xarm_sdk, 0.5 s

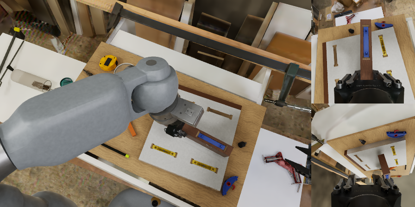R 399 -264 572, 31 76 -57, -92 38 0, 44. L 369 5 500, 13 -35 -93, -98 8 -17, 28. Camera 167 18 1161, 34 15 -93, 42 -91 0
right.set_servo_cartesian([399.5, -263.5, 572.1, -179.6, 55.0, -112.0])
right.set_gripper_position(365)
left.set_servo_cartesian([369.5, 4.9, 500.1, -169.9, -19.2, -98.2])
left.set_gripper_position(234)

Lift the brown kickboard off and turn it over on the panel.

right.set_servo_cartesian([399.4, -263.1, 572.6, -179.5, 55.0, -112.0])
right.set_gripper_position(369)
left.set_servo_cartesian([378.7, 7.8, 486.2, -179.4, -15.6, -86.4])
left.set_gripper_position(0)
